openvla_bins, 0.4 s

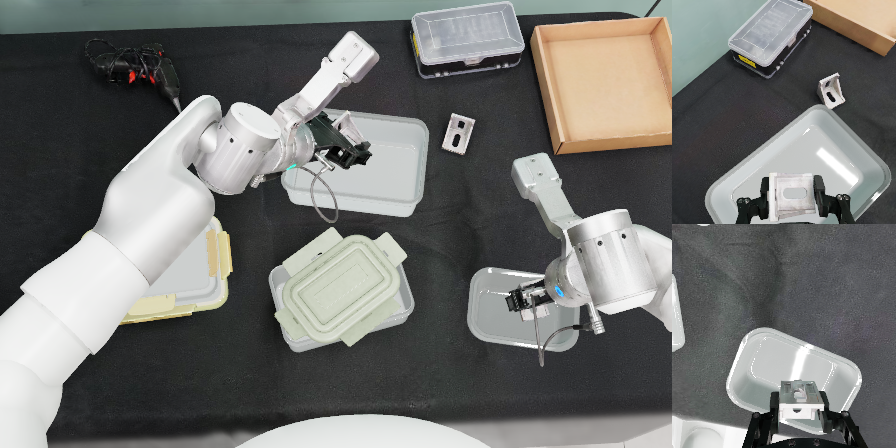R 246 92 999, -5 22 98, 96 -24 10, 35. L 15 -115 1064, 47 -16 87, 71 65 -27, 41. Camera 1055, 0 -38 -93

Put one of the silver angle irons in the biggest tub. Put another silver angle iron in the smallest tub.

128 137 156 129 128 128 0 132 140 173 128 128 128 0
